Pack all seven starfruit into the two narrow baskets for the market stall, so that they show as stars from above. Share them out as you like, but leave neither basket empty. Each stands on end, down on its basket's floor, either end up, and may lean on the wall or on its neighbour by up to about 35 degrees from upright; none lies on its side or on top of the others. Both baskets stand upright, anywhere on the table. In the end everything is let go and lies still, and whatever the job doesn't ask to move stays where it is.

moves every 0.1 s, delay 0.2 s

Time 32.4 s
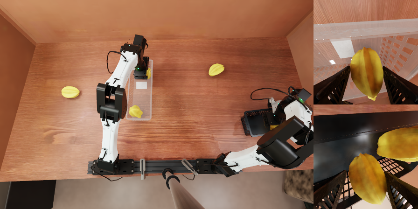C571 R650711290538591482592461499080 L483710364517597515508483598074

R486450507510496491506 L493454494506498499508
R482436508512495490500 L492435493508498499508
R470443521518501494500 L477435478507497505505
R461451536524506496500 L462443467507497511500
R448472554530511499500 L445463451504496516500
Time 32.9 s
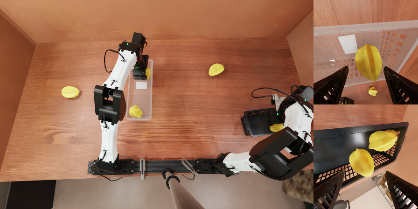C571 R646694291547588492588453498087 L483700361517597517508482598082

R439488562534514500500 L433482442501495520500
R434502563535517502500 L429496438499494522500
R432513558534519504500 L429500440500495523500
R433517553533521506500 L430502440500496524500
R435518551532522505500 L430503440500496524500
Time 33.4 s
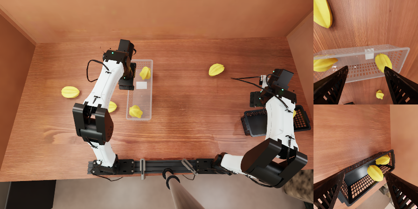C571 R622689318550584522586456474087 L462692337497599516508484598082

R437522549530522506500 L435511446500496523505
R439525547529522505500 L440518451500496522505
R442524546529522505500 L457522467500497517500
R444522546529521504500 L470523478499498513500
R449518546528520504500 L482514488500499509500
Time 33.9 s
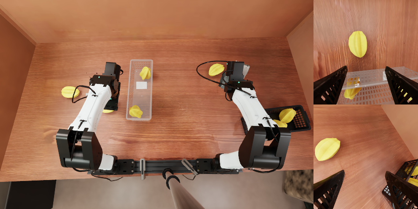C571 R594696344552572546581477445087 L441698318474595515507487599087

R453510549530519503500 L486506490500499507500
R469506538525516502500 L488501492500498505500
R482507526519513501500 L489500493501498504500
R495502512512510500500 L490500493501498504500
R498497506508507500500 L490500492500498504500
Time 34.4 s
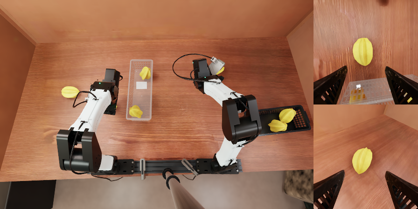C571 R576706362558559556571497429087 L439701317469594515509488599087

R497493502506504500500 L492499494501498503500
R495493503505502500500 L495498497
R495495502504501500500 L497498498
R494495502504501500500
R495496501
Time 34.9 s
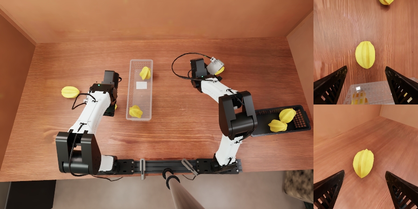C571 R577707363562556555567500426087 L437701315466593515508487599087

R497497501
R500498501
hold
hold
hold
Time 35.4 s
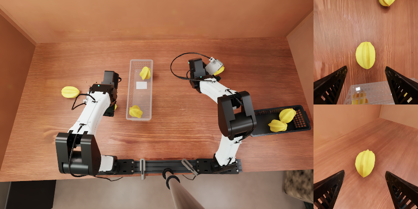C571 R576706363562555556566502425087 L437701315466593515508487599087

R506507506499501500500 L497512502497499500500
R512514512498502500500 L494523503494498500500
R518523516496503500500 L491535502490498500500
R523529516494504499500 L490543500488498500500
R523527514494504499500 L492539500489499500500
R519523512495503500500 L493535499489499500500
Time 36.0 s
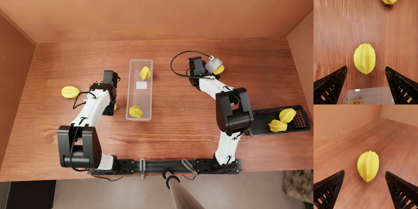C571 R578710368564555554564501423087 L434709317465593509504491600087

R512515506496501500500 L496524498492500499500
R508509502496500500500 L498514500495501499500
R506506499496499500500 L501506501497502499500
R505506499496499500500 L502505501497502499500
R505507497496499500494 L502505501498501499494
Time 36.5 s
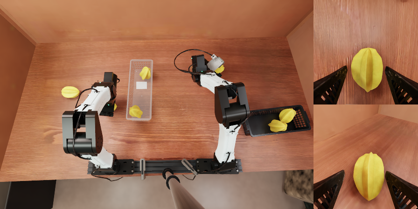C571 R582714372566555551561501421087 L432716316465594502502499600087

R505507497496499500494 L502506501498501499494
R505507498496499500488 L502505501498501499488
R503506498497499500488 L502503502499501499488
R501504499498499500488 L502500503500501500488
R499502499499500500488 L501499504501501500488
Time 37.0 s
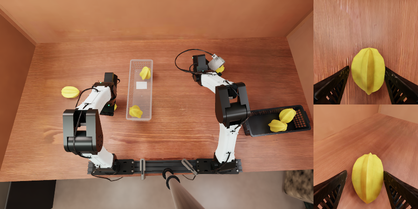C571 R583716371565557550562498421072 L432718315465594500503501600071

R500488497498499500488 L494489503501503500488
R502474495496497501488 L487480502501507500488
R512464476490491503488 L462479500501513500488
R521453460486486505488 L441479498503518500488
R530450445483482506494 L434486495502521501494
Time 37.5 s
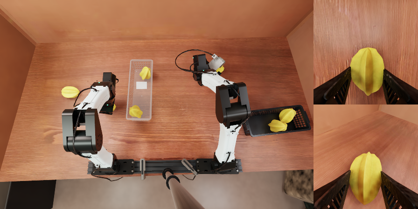C571 R584715368564562546564491424060 L428716315466594500507503600061

R531452440481479507494 L440497488498523501494
R529462436479475508494 L467511486495520500494
R526469435477473508504 L487517489495515499504
R525472435477472508500 L501515491496510499500
R523472436478471508500 L505512492496506498500
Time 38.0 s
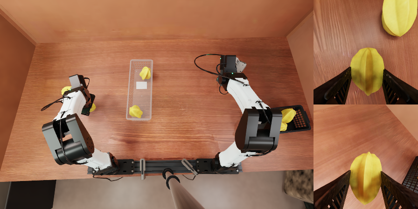C571 R601698341548581534579477443060 L404714315466593511524498597061

R524472436479471509500 L505509492497503499527
R525470439480470509500 L504507493498502499527
R527465444483469508500 L503507492498501499515
R528462447485469507500 L504507491
R527465450487470506500 L503492494502499507500
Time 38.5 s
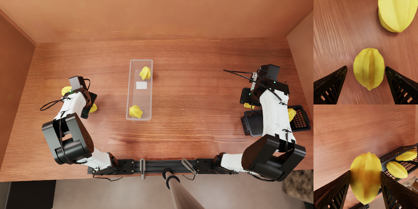C571 R615689309527596509594476477061 L405716315467594511530499595087

R526469454488471505500 L502476497506498515500
R519480467492475503500 L511464497512497530500
R514490478494479502500 L519458499518494541500
R505496490497486501500 L525466492519491544500
R502496497499491500500 L520473488520488545500
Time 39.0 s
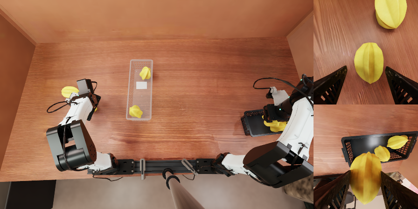C571 R626681290517598496598483507061 L412711315449584521535498594087

R500496501501495500500 L506481489518487537500
R500496501 L496486492516487529500
R500496501 L490490493511489518500
R499496501 L492491494507493511500
R499497501 L495490497506496507500
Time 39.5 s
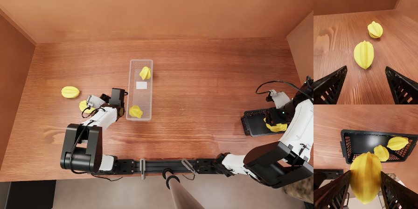C571 R627680289517598495598484515060 L419708313420553527530497595087

R499497501 L497493498504497505500
R499498501 L498494498503498504500
R499498500 L499495498503498503500
R499498500 L499496499502498502500
L499497499
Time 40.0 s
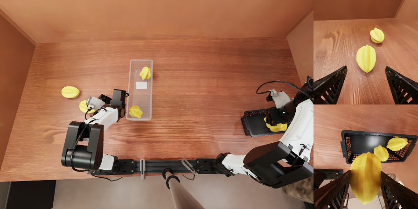C571 R627680289516599496598484515060 L418707312417548527528494596087

hold
hold
hold
hold
hold
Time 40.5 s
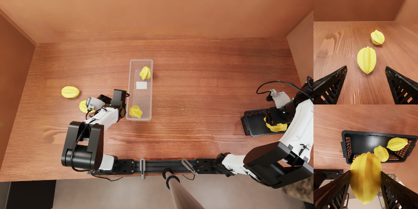C571 R627680289516599496598484515061 L417706312416547526526493596087

hold
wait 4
R500513499498500502500 L493507504499499500500
R500526498496500504500 L486513507497497500500
R499545496492500507500 L479521509494496500500
R498560494490500510500 L474523510492495500500
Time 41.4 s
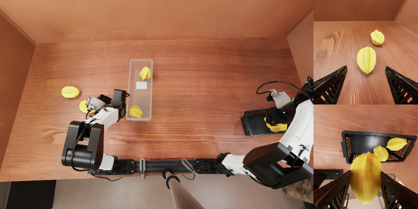C571 R627680289517599497598484515061 L416708313415547526526493596087

R497565493487500513500 L477519513494496500500
R496561491486500514500 L480516512494497499500
R496552492487500513500 L488509510496499499500
R496546491488500512500 L493504508
R496537492490500510500 L497501507
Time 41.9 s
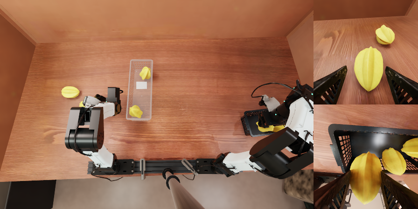C571 R627700288504599484599498515061 L408716314414548515518502598087

R495532493491500509500 L497501506
R496523494494500507500 L497501506500500499494
R497517495496500505500 L497501506501500499494
R498512497497499503500 L498501504500500499488
R497511497497499503500 L499501502500500500488
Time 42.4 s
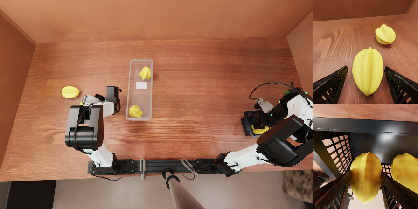C571 R627708286496597476599507514061 L407716316414548516519502598082

R497511497497499502500 L500501501500500500488
R498511497498499502500 L500500500500500500488
R497509497498499502514 L500485500500500497488
R496507496498499502513 L500470500501500494488
R497504497498500501508 L514453505504499486488
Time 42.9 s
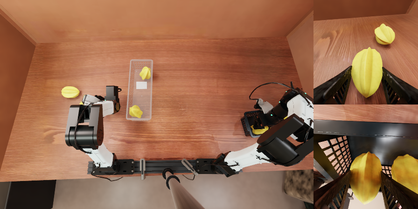C571 R627710286495597475599508514065 L407716316414549515519503598061

R499502498 L529441512508499480488
R501489503503499496500 L551444519514497472488
R502476506507499493500 L569452521516496465494
R503458510511499489508 L581461521516494461494
R505443512515499485508 L586465519514493458494
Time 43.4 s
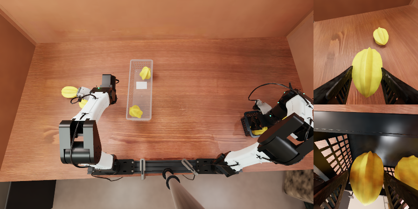C571 R626710286495597475599509514073 L418696317429570511520504598059

R511435498515506483500 L589466517513492457504
R517431483514513482500 L590468514510492456500
R525436464514520480500 L592472512507493455500
R532442450514525478500 L593475511503494455500
R530450447513525479500 L590483508500495455500
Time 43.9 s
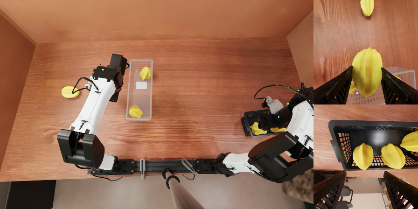C571 R630690282512599491599489505081 L450680326471593521512482598059

R526458449511523481500 L587489506499496456500
R518470461508517486500 L565503499497496465500
R511478471506512490500 L546513498497497473500
R505487486503505493500 L526514492496497484500
R501491495502502495500 L514514486493498491500
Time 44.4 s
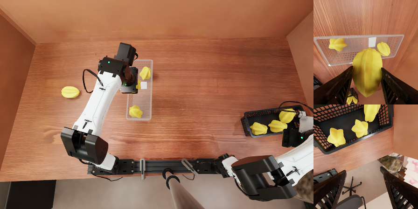C571 R641675262532595497591469472081 L477677332516595527499473596059

R499493499502500497500 L509507487495498495500
R499493499502500497500 L507505490496499496500
R499492499502500497500 L506505490497499497500
R499493500502500497500 L505505490497499497500
R499494500 L504502492498499498500
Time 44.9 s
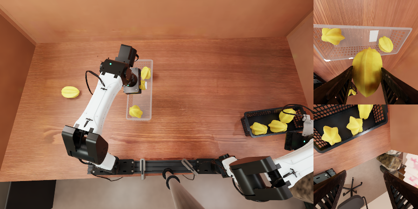C571 R641674261534594497590467471081 L479680331521595523497477597059

R499496500 L504498495
L503496497
L500496498
L499497499
hold
